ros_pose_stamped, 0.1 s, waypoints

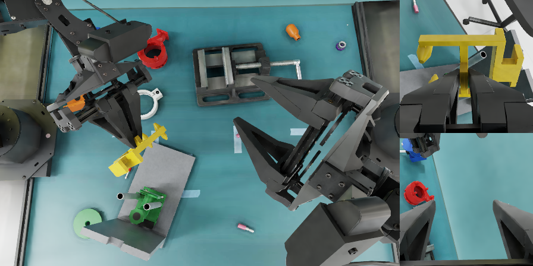R -42 -51 380, 65 71 -26, 58 -25 77, 53. L -55 112 258, -74 -41 -53, -67 55 50, 7. Camera -142 2 673, 23 2 -97, -1 -100 -2
right_pose: {position: {x: -0.0418, y: -0.0515, z: 0.3800}, orientation: {x: 0.506, y: 0.610, z: 0.609, w: 0.030}}
right_gripper: {position: 0.0533}
left_pose: {position: {x: -0.0552, y: 0.1124, z: 0.2584}, orientation: {x: 0.474, y: -0.736, z: -0.032, w: 0.482}}
left_gripper: {position: 0.0069}

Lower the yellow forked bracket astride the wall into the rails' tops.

right_pose: {position: {x: -0.0434, y: -0.0487, z: 0.3758}, orientation: {x: 0.503, y: 0.613, z: 0.608, w: 0.035}}
right_gripper: {position: 0.0541}
left_pose: {position: {x: -0.0877, y: 0.1177, z: 0.2640}, orientation: {x: 0.515, y: -0.790, z: -0.034, w: 0.332}}
left_gripper: {position: 0.0000}
